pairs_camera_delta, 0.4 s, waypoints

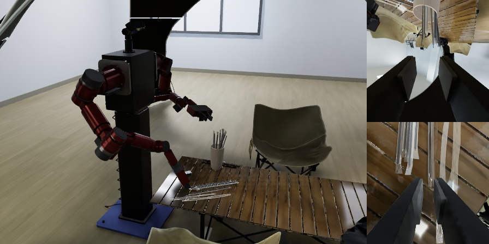R 18 343 1743, 41 80 44, 33 32 -89, 14. L 158 -23 2075, 49 49 -72, 84 -3 55, 31. Camera 976, 0 -94 -34

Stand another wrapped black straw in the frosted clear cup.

R: position x=+38 y=+30 z=+26 rotation rx=+0.0 ry=+0.0 rz=+0.1 grip=+1 | L: position x=+0 y=+0 z=+0 grip=-1
